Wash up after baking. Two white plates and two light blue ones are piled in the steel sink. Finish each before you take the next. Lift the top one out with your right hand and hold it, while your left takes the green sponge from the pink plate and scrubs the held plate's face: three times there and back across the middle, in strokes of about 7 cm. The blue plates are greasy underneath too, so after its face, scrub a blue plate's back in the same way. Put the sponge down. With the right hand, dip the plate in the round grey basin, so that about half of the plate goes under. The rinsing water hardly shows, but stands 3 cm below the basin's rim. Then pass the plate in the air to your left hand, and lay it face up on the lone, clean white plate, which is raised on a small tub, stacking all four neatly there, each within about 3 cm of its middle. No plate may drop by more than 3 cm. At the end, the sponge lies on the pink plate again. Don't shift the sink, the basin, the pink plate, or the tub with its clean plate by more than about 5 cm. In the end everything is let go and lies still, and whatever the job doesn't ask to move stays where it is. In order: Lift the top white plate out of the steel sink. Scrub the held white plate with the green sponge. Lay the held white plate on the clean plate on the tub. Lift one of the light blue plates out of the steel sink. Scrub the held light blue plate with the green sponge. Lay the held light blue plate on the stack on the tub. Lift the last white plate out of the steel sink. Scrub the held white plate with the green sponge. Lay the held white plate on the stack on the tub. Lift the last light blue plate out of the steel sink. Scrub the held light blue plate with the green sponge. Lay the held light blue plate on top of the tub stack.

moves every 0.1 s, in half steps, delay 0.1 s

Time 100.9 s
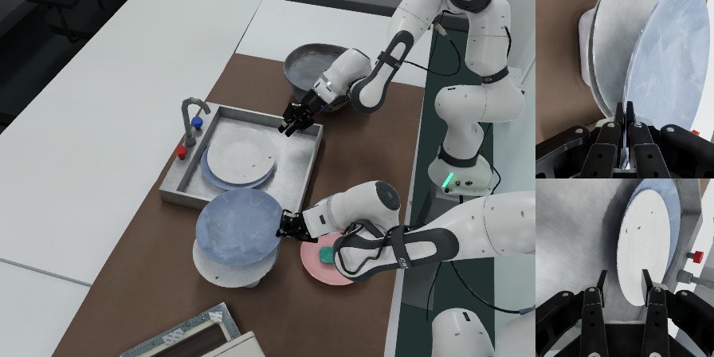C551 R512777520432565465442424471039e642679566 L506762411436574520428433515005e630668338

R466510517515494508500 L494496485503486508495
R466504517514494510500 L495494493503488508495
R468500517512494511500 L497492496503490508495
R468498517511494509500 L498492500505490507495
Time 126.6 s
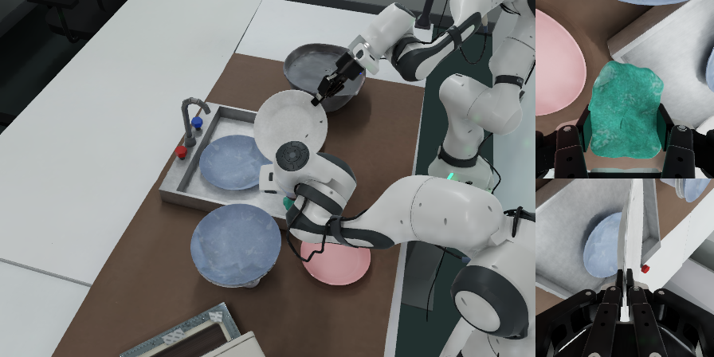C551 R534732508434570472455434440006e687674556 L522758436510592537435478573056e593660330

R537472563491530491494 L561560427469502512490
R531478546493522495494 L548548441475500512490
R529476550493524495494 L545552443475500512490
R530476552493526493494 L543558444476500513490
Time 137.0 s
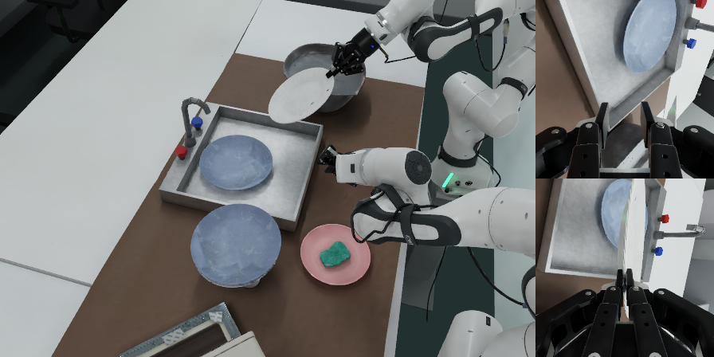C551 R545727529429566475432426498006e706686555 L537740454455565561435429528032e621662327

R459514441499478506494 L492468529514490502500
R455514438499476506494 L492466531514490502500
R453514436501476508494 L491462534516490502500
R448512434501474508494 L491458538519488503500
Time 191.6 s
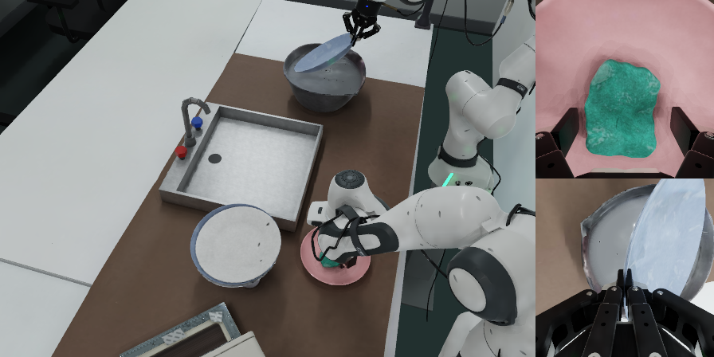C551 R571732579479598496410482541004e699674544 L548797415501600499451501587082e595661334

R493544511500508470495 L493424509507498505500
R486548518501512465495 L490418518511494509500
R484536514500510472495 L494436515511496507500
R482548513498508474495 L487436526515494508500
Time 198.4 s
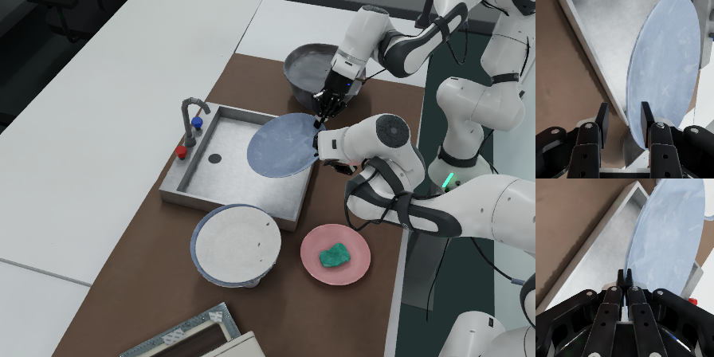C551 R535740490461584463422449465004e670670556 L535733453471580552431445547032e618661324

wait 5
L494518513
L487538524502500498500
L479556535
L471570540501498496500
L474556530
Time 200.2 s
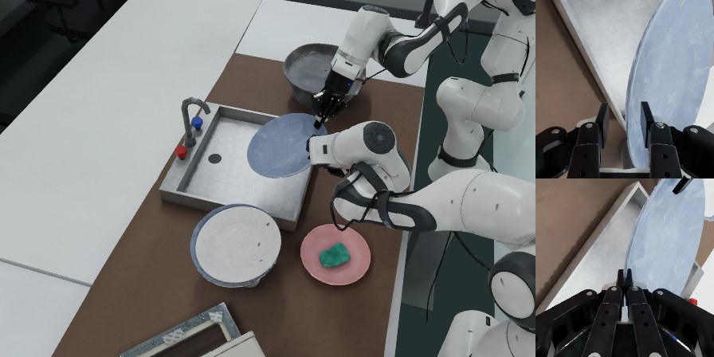C551 R535740490462585463422449464004e670670556 L532742459472580554430445545024e609660330

L500502500500500500483
L502504500500500498495
L502504500500500498495
L502504500500500498495
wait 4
R500500500498500500522
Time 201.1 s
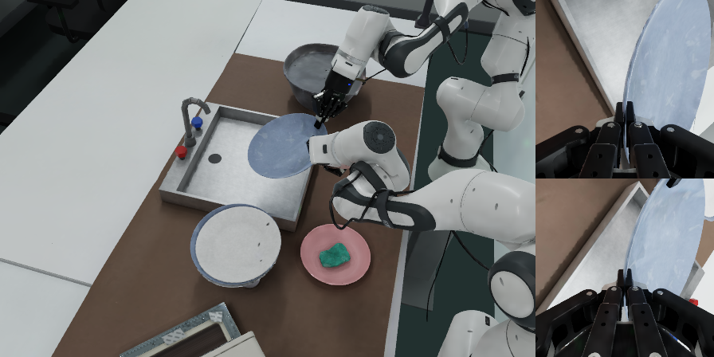C551 R536740490462585463422449464004e670670556 L532742459472580554430445545005e608660330

R500500500498500500522
R500500500498500500522
R500500500498500500510
L500492500
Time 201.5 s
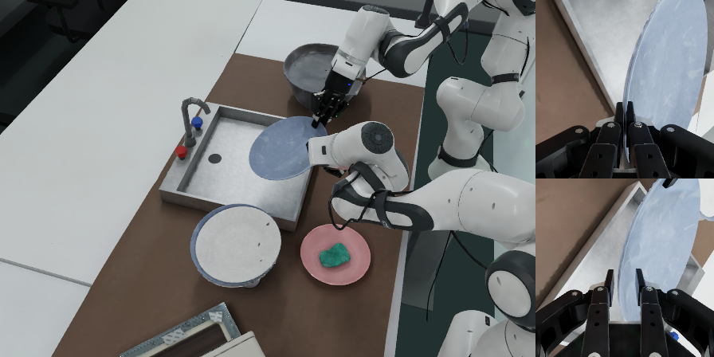C551 R536740490462585463422449464026e670670556 L532744459473581553429446546005e608660331

L500488500
L500488500
L500488500
L500490500
L500492498
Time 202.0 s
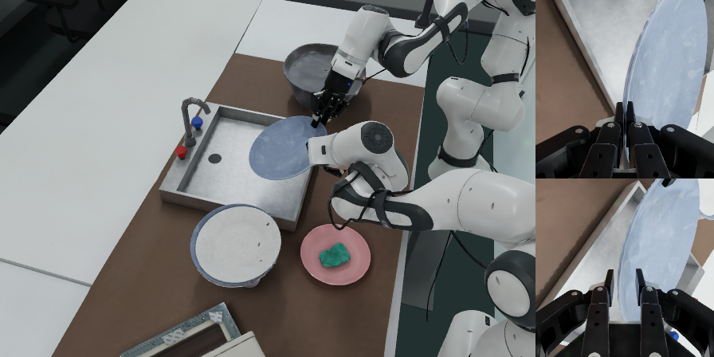C551 R535740490462585463421449465027e670670556 L532743459473580553429446546005e608660331

R501500496 L499494496
R513474506 L499496496
R525450517 L499496496
R534430526 L499496496
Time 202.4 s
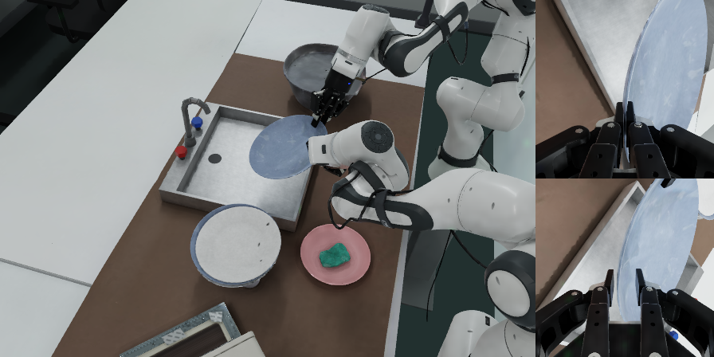C551 R536739490461584462422448465027e671670557 L532743460473580553429446546005e608660331

R537416533 L485500468499490506495
R537412537 L472504441495480509495
R535414535 L460510415493472511495
R528438526 L463512420493474511495
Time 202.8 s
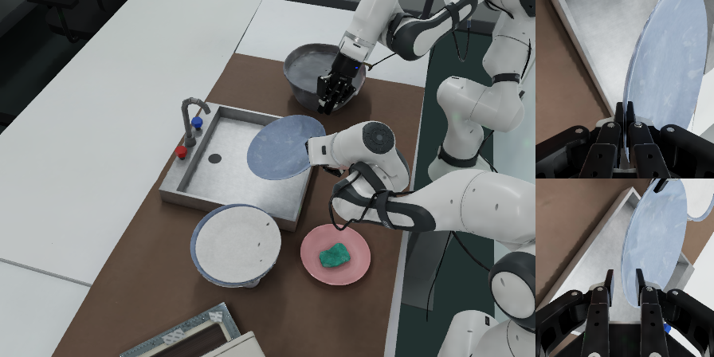C551 R540728494461583461423447465027e677674560 L530742457470580553428445543005e610660330

R525438521504500497540 L462516412492472513495
R523438521505502495540 L461520409490470514495
R523428523505502495540 L456522401488466516495
R519440520505502495540 L464520418490472514495
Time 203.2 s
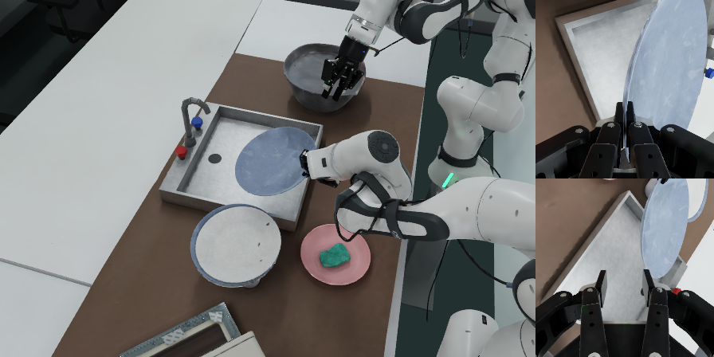C551 R543718497461583460423447465048e681677562 L524743446462580547425444534005e617661328

R514462514506504497532 L464522414490472516495
R509484509506504497519 L461524410488470516495
R507498505505504495506 L456528401488468516495
R506504503505502495500 L464524418488474516495e555522517
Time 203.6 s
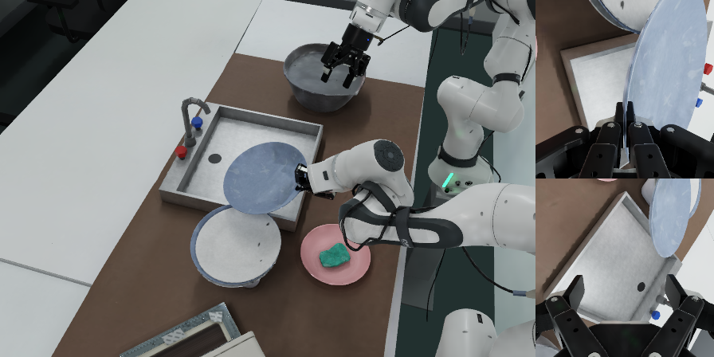C551 R544711499460583460423446464087e683677562 L519745436453579539423442526005e625663329

R506504503503502495500 L464526416488472516495
R505502503503504495500 L464530416490470516495
R505500503503504495500 L461534410490468516495
R503500504 L467530422490474516495
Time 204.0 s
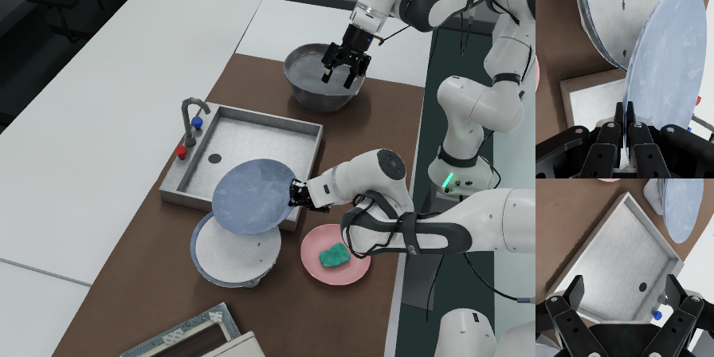C551 R545711499461583461423447464087e683677562 L514748425445578530422439517005e631666331

L470528427488476516495
R494500503 L475524437490478516495
R494502501 L478524443490480514495
R494502501 L479520448490484514495
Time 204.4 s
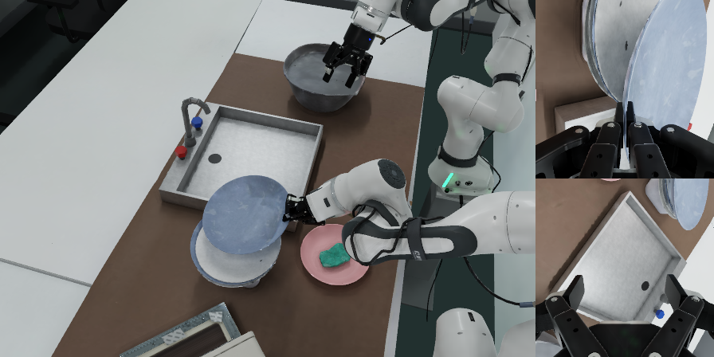C551 R546711499462584462422448465087e684677562 L510752416440577521423437510005e635669334

R494502501 L481518454489486512495
R494502501 L482514460491488511495
R496502501 L485514466491488511495
L487512467491490511495
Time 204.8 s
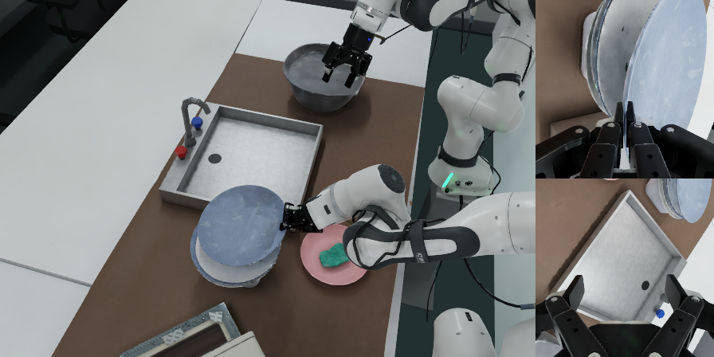C551 R546711499462584462422449465087e683677561 L508754411437576517424436506005e638670336

L488512469491490511495
L488512469491490511495
L488510473493492509495
L491508477493494509495
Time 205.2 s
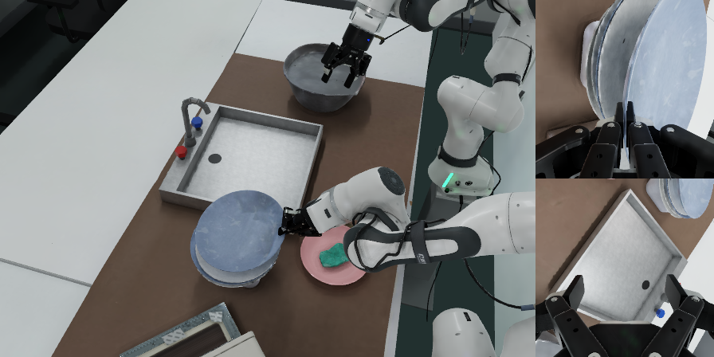C551 R545711499462585463421449465087e683676561 L507755409436575514424435504005e639672338

L492506483493496509495
L494504487493498509495
L494504487493498509495
L494504487493498507495
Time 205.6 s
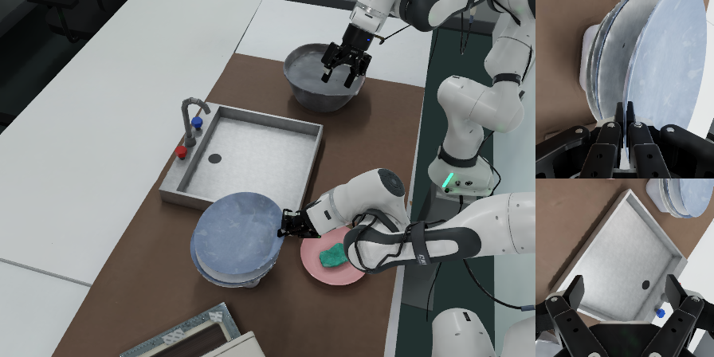C551 R545711499462585463421449465087e683676561 L507755408435575513425434503005e640672338

L494504489495498507496
L497502492497498505496
L497500496
hold
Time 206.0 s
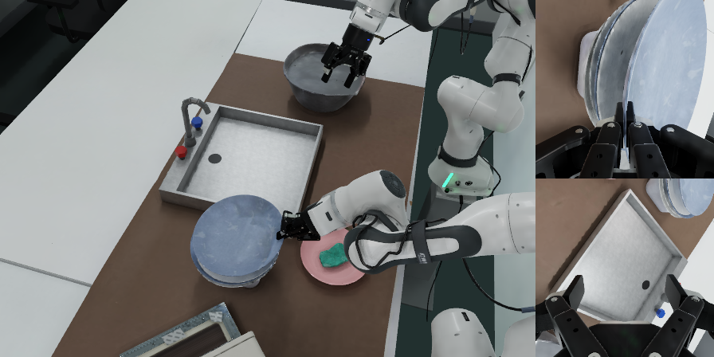C551 R545711499462585463421449465087e683676561 L506756406433573510427432504005e641673340

hold
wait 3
L497510505
L495522507
L491532509
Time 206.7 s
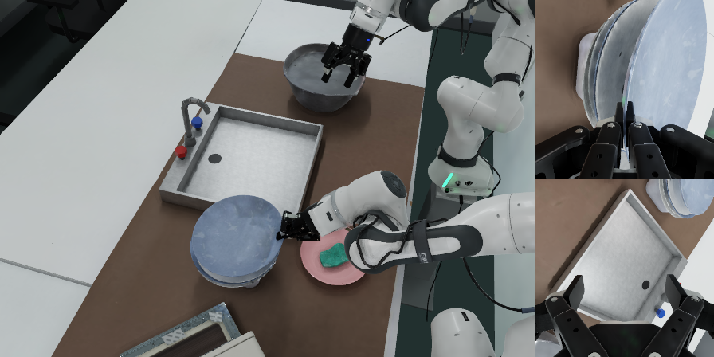C551 R545711499462585463421449465087e683676561 L506756406432573510427432504005e641674340

L491540511504502497496
L494534513
L496526513503502495496
L500520514503502494496
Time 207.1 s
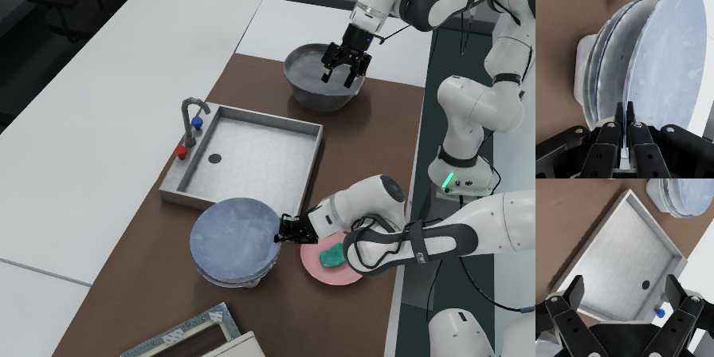C551 R545711499462585463421449465087e683676561 L505759406430571509429430504005e641675343

L502516516505502493495
L502514516505504493514
L502514516505504493507
L502514514503504492507
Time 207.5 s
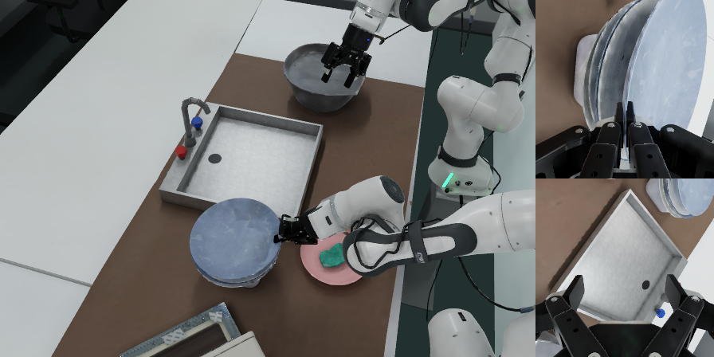C551 R545711499462585463421449465087e683676561 L505759406430571509429430504009e640674344

L502514512503502492500
L501510510501502494500
L499502508
L499496506
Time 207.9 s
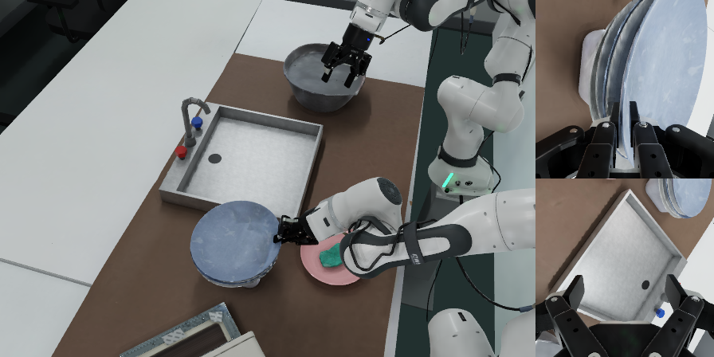C551 R545711499462584463421449465087e683676561 L505762407432573511427432504011e638673343

L498494502
L498494498
L497496494
L499498494
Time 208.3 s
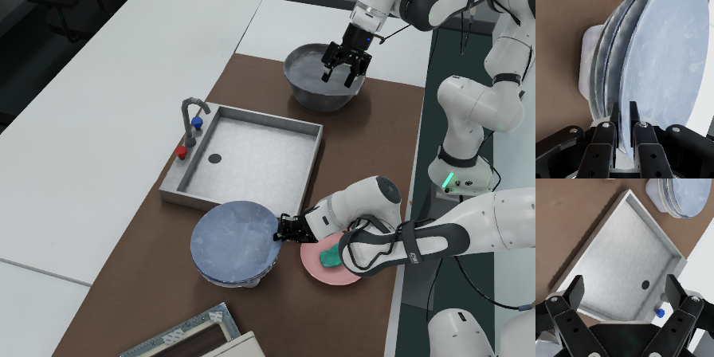C551 R545711499462584463421449465087e683676561 L505761408433573512427432503011e637672343

L497496494
L497492494
L503488494
L509484495
L520478495498500500505
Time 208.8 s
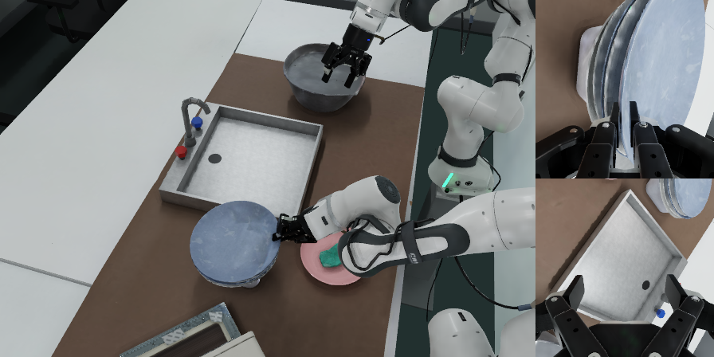C551 R545711499462585463421449465087e683676561 L504760408433573512427432503011e637672343

L530472496498500500505
L537462493498500502505
L541452490
L540436484497500505500
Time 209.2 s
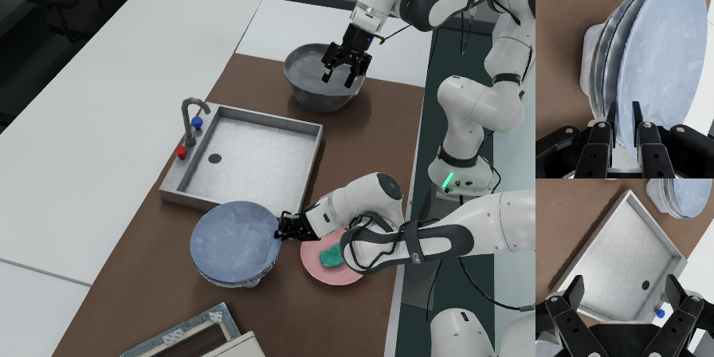C551 R545711499462584462422449465087e683677561 L507758408435575513425434503016e638672340

L542424482497500506500
L536406483497498506500
L530392484497498506500
L524382487499498506500
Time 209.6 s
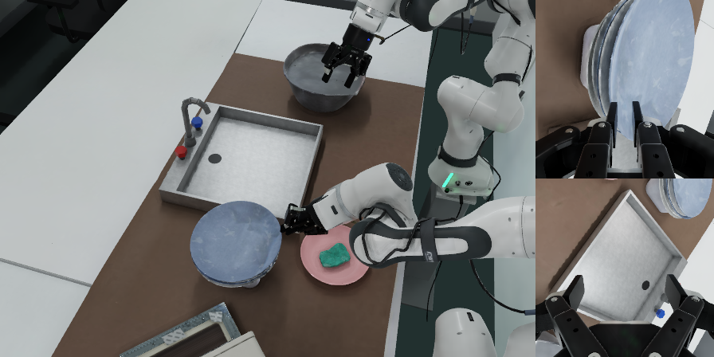C551 R545711499462584462422449465087e683677561 L510749408435575512425434504016e643673334

L521376489
L519410491499500504540
L519448491499500504540
L519478493498500502540
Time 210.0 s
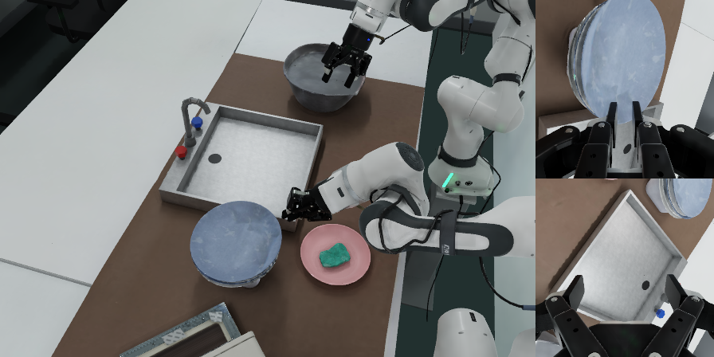C551 R545711499462584462422449465087e683677561 L510733407433574512426433503022e648675330

L519494491498500502540
L519496491498500502540
L519496491498500502536
L517496492498500502524
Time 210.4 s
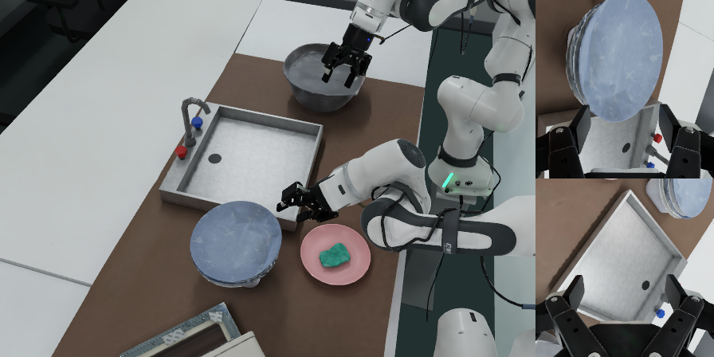C551 R545711499462584462422449465087e683677561 L511732407433574512426433503070e648676329

L515496492500500502512
L509500493
L505504495
L501506496
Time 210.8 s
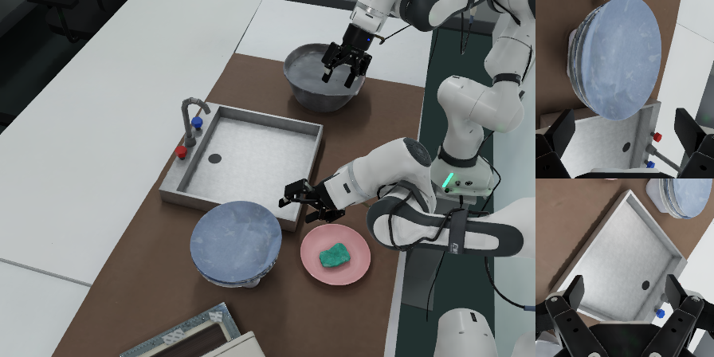C551 R545711499462584462422449465087e683677561 L513731407433573511427432504088e651677329

L500506500
L498504502
L499502504
L499500506
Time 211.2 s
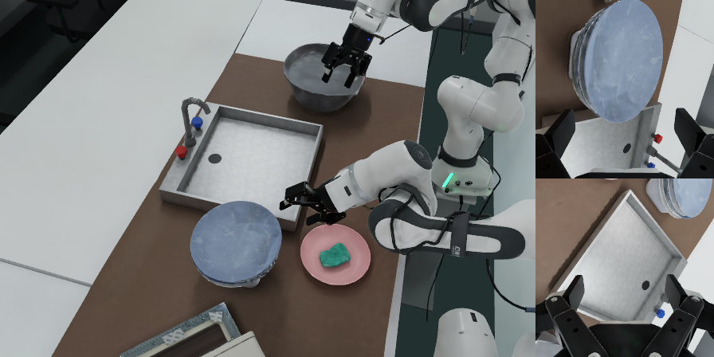C551 R545711499462584462422449465087e683677561 L513732406433573511427432504088e651678329

L499500506
L499500506
L499500504
L497500505
L497500505
L499502504
L498502502
L498502502
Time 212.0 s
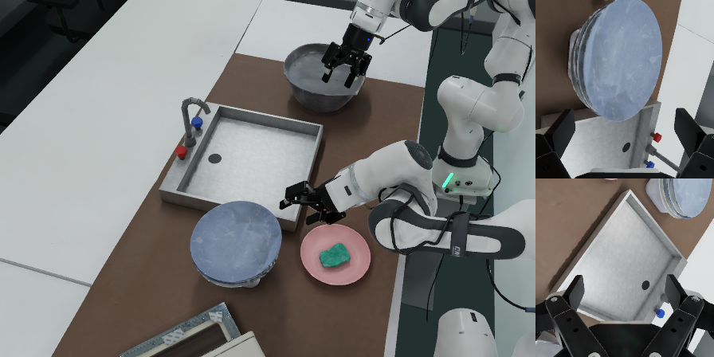C551 R545711499462584462422449465087e683677561 L513732406433573511427432504088e651678328

L498502502
L498504502
L498504502
L498502502
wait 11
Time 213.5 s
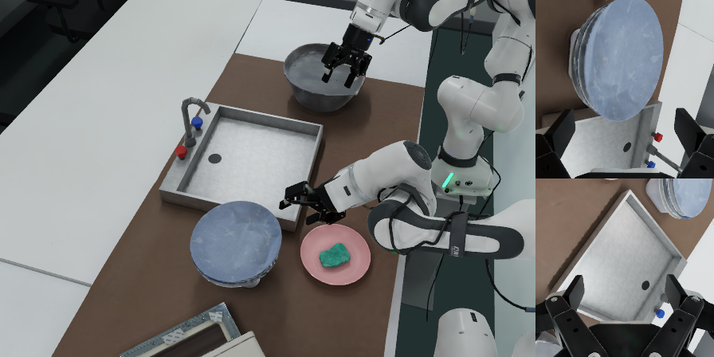C551 R545711499462584462422449465087e683677561 L513732406433573512427432504088e651678329

hold
hold
hold
hold
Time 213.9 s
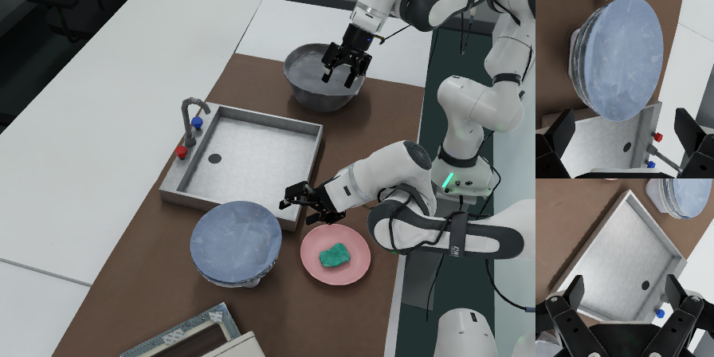C551 R545711499462584462422449465087e683677561 L513732406433573512427432504088e651678329

done
